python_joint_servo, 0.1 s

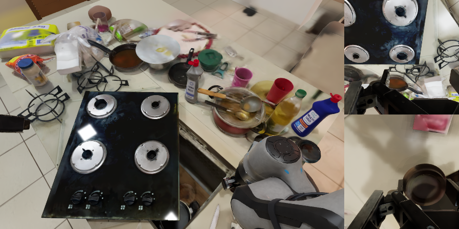R joints 16 -5 1 -169 -1 164 2, 313 -234 47, 0 -1 -100, -27 96 -1, 64. L joints 3 -62 6 -159 1 125 7, 346 375 394, 46 -2 -89, 0 100 -2, 88. Camera 150 0 764, 54 2 -84, 4 -100 0
right.servo_j([0.282, -0.091, 0.015, -2.949, -0.019, 2.866, 0.041])
right.gripper.move(0.064)
left.servo_j([0.061, -1.089, 0.104, -2.781, 0.011, 2.177, 0.125])
left.gripper.move(0.088)

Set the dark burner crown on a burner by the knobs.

right.servo_j([0.283, -0.088, 0.014, -2.944, -0.007, 2.868, 0.022])
right.gripper.move(0.054)
